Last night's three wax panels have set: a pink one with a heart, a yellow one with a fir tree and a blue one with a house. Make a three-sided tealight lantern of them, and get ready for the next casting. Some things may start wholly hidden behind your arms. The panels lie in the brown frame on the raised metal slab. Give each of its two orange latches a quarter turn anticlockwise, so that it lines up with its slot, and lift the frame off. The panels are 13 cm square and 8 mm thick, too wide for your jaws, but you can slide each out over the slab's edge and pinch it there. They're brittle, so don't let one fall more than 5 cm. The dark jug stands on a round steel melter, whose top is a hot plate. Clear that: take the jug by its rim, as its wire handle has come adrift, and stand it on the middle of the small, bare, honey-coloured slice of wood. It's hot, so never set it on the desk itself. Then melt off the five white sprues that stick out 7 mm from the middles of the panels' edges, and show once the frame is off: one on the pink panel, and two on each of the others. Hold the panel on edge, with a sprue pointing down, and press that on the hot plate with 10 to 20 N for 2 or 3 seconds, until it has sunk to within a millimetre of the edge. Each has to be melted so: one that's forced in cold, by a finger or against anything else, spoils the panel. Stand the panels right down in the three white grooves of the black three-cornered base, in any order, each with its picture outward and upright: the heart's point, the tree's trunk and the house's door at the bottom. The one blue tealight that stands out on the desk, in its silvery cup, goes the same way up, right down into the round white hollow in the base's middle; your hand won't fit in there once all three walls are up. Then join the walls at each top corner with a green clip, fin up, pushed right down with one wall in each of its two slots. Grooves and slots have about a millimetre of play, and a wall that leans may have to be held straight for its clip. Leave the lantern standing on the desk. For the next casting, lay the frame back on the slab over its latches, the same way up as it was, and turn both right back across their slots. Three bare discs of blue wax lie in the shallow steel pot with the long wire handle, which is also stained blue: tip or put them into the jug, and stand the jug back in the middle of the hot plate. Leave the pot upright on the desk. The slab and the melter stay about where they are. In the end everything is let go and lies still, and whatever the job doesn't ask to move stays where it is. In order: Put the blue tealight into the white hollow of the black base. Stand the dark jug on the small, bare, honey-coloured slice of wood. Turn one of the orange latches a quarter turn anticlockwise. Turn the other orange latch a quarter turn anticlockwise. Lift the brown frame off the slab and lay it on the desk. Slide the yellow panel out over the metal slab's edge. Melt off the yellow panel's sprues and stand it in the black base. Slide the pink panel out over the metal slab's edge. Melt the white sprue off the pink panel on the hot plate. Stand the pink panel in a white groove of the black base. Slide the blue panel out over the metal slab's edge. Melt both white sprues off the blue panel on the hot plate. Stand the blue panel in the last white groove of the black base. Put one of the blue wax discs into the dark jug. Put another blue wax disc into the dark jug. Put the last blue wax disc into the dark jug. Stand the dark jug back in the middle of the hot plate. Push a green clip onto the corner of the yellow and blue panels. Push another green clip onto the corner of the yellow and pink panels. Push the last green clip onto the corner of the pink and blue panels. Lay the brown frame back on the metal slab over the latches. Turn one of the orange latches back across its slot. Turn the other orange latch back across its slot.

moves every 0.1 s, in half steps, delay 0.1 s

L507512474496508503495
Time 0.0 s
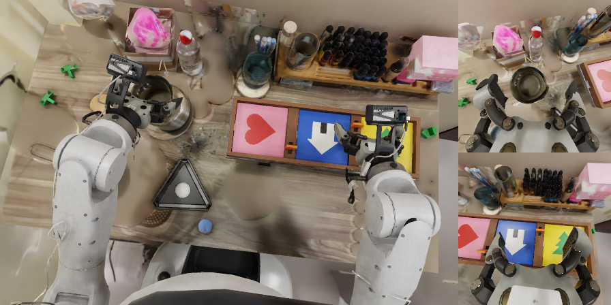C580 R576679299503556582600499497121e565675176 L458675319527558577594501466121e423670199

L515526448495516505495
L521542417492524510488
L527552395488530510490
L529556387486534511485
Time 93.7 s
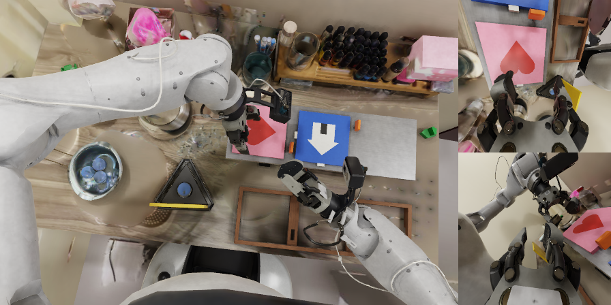C580 R528671270422464551513571569034e611648183 L514689294533590472489474404078e427604275

L567504565490498490508e604550491
L538502531493498493505
L514500512
hold
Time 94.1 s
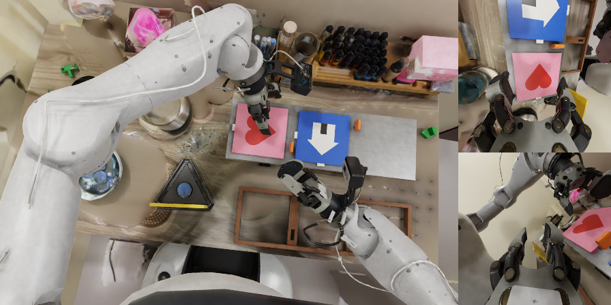C580 R528671270422464551513571569034e611648183 L524689304538587467488470405089e444611275

hold
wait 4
L502516500
L502530500
L500540498
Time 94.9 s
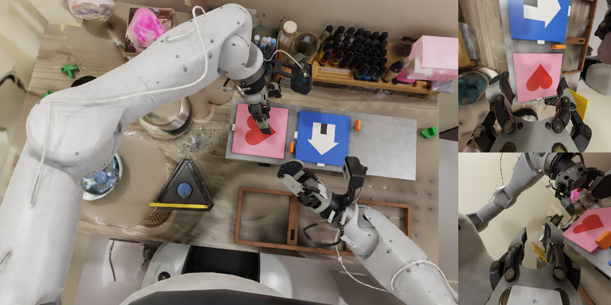C580 R528671270422464551513571569034e611648183 L525690304539586467488469406089e445612274

L498540500
L494524481
L493510463
L491502453
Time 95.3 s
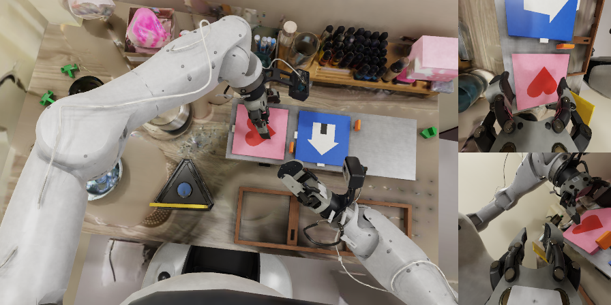C580 R528671270422464551513571569034e611648183 L525696302539586467489469405089e445615274

L491500453e451508501
L491500451e455512498
L494498448
L495500450
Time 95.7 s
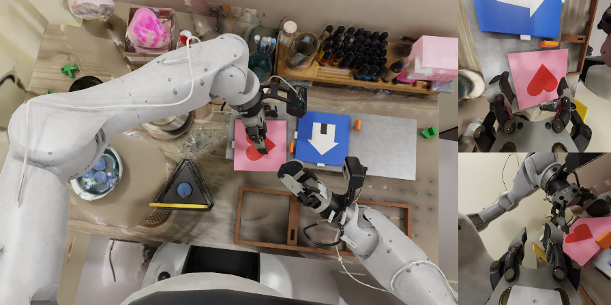C580 R528671270422464551513571569034e611648183 L523696293538587468489469405089e436616274

L495500452
L494500471
L496502489
hold
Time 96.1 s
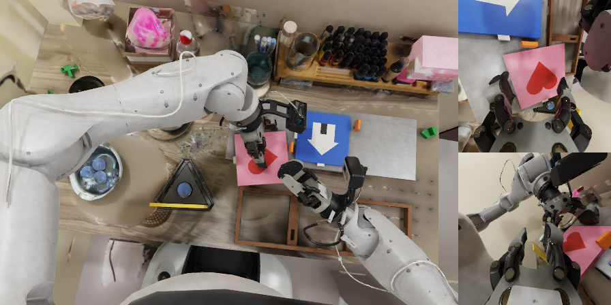C580 R528671270422464551513571569034e612648183 L523696285538586467488469406089e431616274

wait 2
R499500492483510507500 L492476501
R497500484468518514500 L487450505
R491504465453524521500 L462448501
R493504463444532525500 L436460494
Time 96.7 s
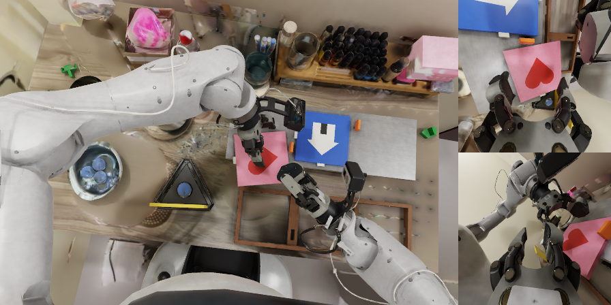C580 R528671270431468565514582556034e613646179 L520691285538586467488469406089e427613274

R490522457444530525500 L397472485
R490540457448528524500 L378474478e379494462
R493586465455526521500 L367478476e374496448
R491618471461522520500 L373476475
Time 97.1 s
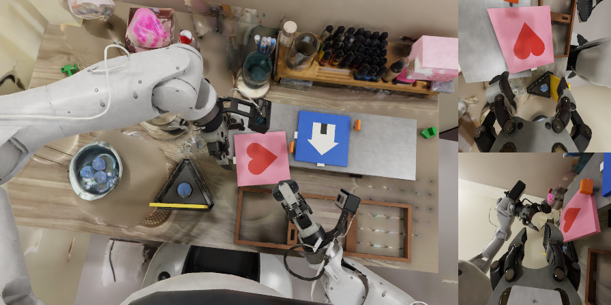C580 R528678264452487587508598518034e614644172 L499685282538587467488469406089e407610269

R492618481472516513500 L374476477
R491598485481510510500e456546480 L372476477
R497556494491504504500e470528483 L390480480
R497518496 L410484484
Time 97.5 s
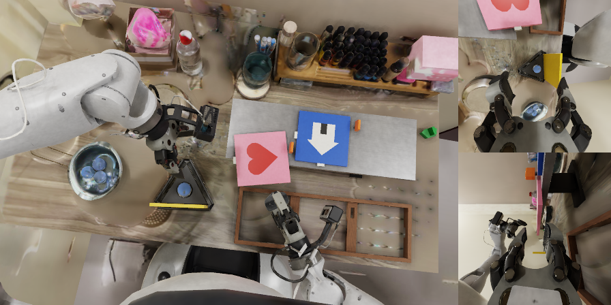C580 R527699260461500592501600500034e607652169 L473681277538586467488469406089e387606257

L451490491e467500464
L483496497e487506484
L503498495
hold
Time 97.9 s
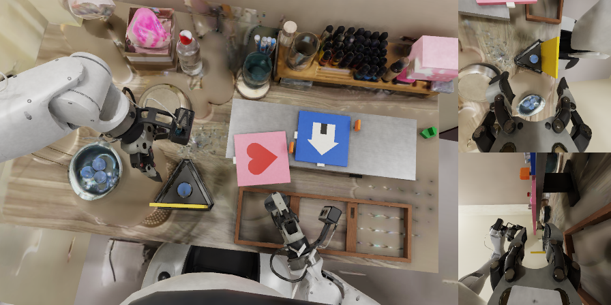C580 R527700260461501592500600500034e606653168 L464679276538587467488469406089e380605250

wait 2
R496500521500494500500
R494500542500486500500
R496496556502482500500
R498494555504482499500
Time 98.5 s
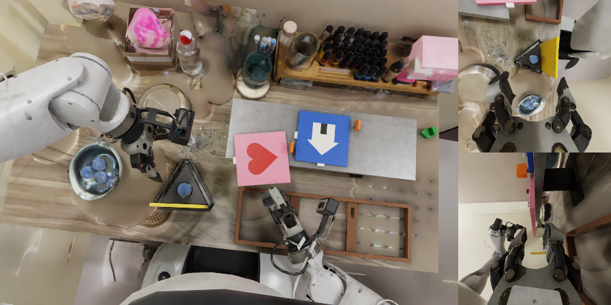C580 R525700264455501589499600499034e606653171 L465679276538586467488469406089e380605250

R498494555504484497500
R497494558502484498500
R499494537502490500465
R505496517504498499465
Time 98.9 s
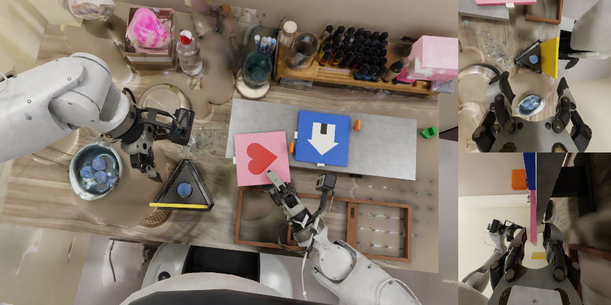C580 R524699274445500583500600499028e607653177 L465679276538586467488469406089e380605250

R500502502500500500478
R500500502500500500492
R500500502500500500492
R500500502500500500492
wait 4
R500470500 L483484505504490501500
R500438500 L465470511509482502500
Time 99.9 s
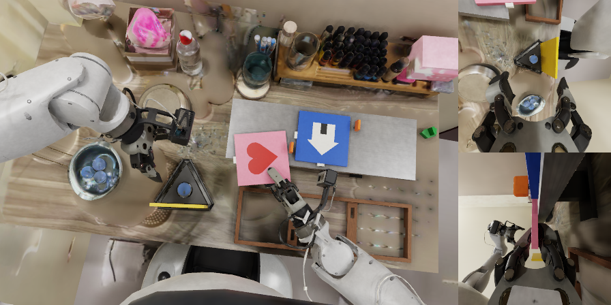C580 R524699275444500583500600499009e607653178 L464679276538587468489470405089e379605248

R497418505504498497492 L440448517515470505500
R493418507504498491492 L426434520518462509500
R473442517510496480492 L417426522520458510500
R456464527515492471492 L415422522522458510500
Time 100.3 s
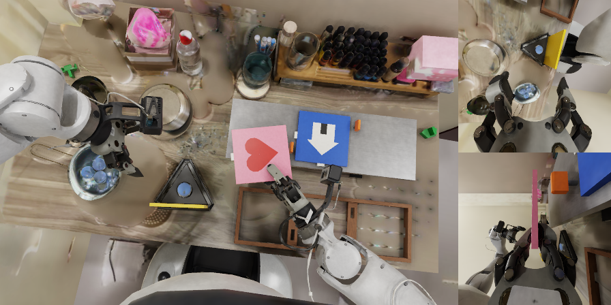C580 R522686276443503582506600501009e611649179 L451668279539591486513479403089e371600234

R431480544520488456492 L415424522524458510500
R408480554526484442492 L417426524522460510500
R395476558527482440492e446550571 L436440518518468507500
R393474559527482440492e438544583 L454454515513476506500
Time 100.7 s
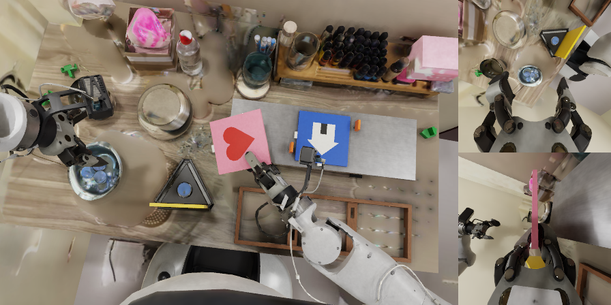C580 R507685284439515577542589516009e606653188 L434654283532594510542495409089e365597216

R395474560526482442492 L477476506507488503500
R393474561527480440492 L493492503
R393476561527480438492
R389476560527480438492
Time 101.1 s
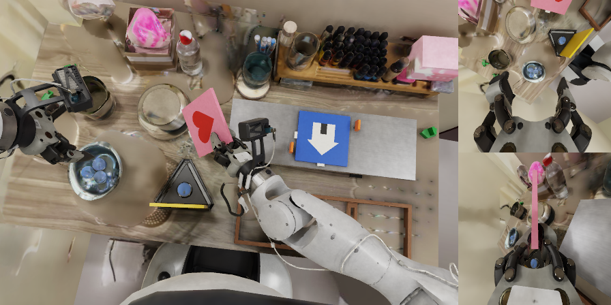C580 R488684295440532573574557536009e593658208 L430650284530594517550500413089e364596211

R391474557527480440492e404464628
R392474555527480440492e396450617
R415486545522486455492
R435496533518488468492
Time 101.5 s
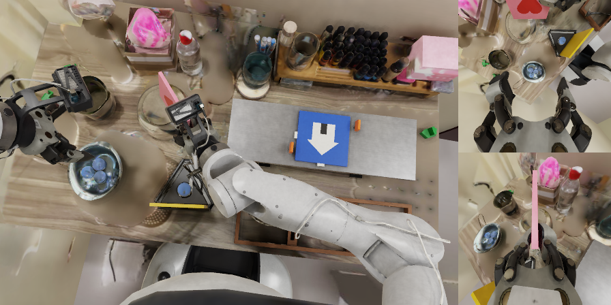C580 R468682306447545572584514553009e576652231 L430650285530594517549500413089e364596211

R467530518508494480492 Le500490498
R483546509504498491492 Le500488498
R494534503
R498514498e494514489
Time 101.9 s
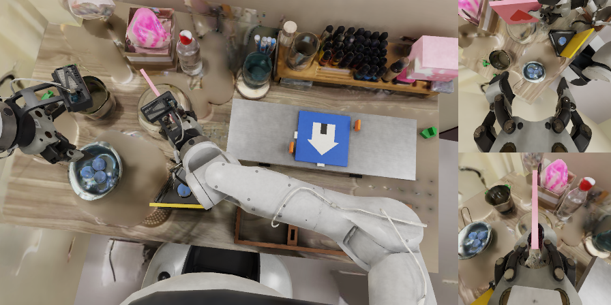C580 R462688310450547573583501556009e568648237 L430650285530594517549500413089e364595211

R496498501e499510492
R498500498
hold
hold
